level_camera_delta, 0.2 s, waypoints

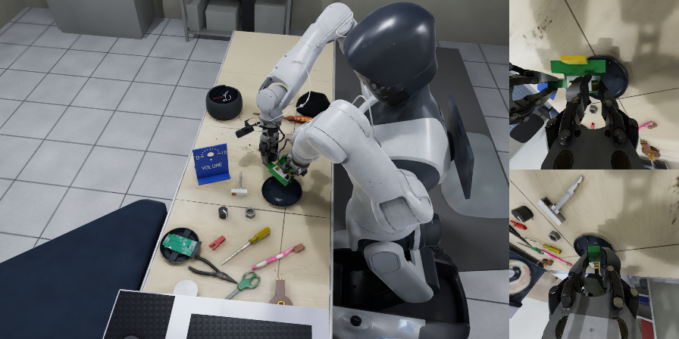R 55 1029 925, -6 95 -31, 58 29 77, 21. L 141 1028 870, -14 94 31, 73 31 -61, 11. Camera 1122, 1 76 65, 100 -1 0

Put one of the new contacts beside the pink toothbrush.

R500500500500500500479 L498480488500500500489
